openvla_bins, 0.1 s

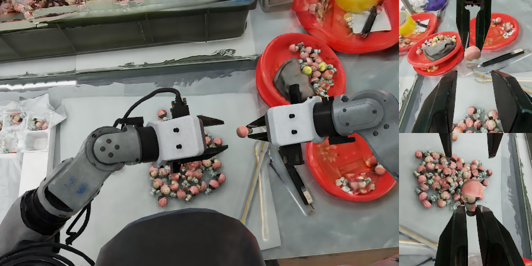R 86 -4 540, -76 13 63, -14 -99 4, 8. L 30 5 517, 89 -10 46, 14 99 -6, 31. Camera 675, 0 -30 -95

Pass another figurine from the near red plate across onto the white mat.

128 128 128 128 128 128 0 128 128 128 128 128 128 100
